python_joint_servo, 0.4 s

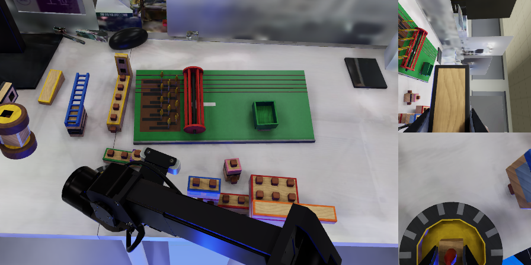R joints 65 131 112 -68 30 83, 266 75 58, 45 -17 -88, -31 -95 2, 19. L joints 38 66 39 21 80 -79, 313 322 262, 74 -68 -6, 1 -7 100, 31. Camera -1 -2 701, 57 1 -82, 8 -100 4
right.servo_j([1.129, 2.286, 1.949, -1.179, 0.528, 1.445])
right.gripper.move(0.019)
left.servo_j([0.656, 1.156, 0.675, 0.366, 1.394, -1.383])
left.gripper.move(0.031)

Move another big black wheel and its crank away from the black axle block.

right.servo_j([1.127, 2.272, 1.940, -1.166, 0.547, 1.453])
right.gripper.move(0.000)
left.gripper.move(0.000)
